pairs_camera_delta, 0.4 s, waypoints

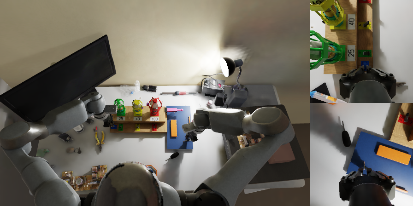R 186 217 1329, -16 48 86, -32 -85 42, 11. L -245 133 1334, 14 44 89, 0 90 -44, 8. Camera 1305, 2 -44 -90

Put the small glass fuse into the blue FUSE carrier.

R: rotation rx=-0.1 ry=+0.0 rz=+0.0 grip=-11 | L: rotation rx=+0.1 ry=+0.1 rz=+0.1 grip=-8
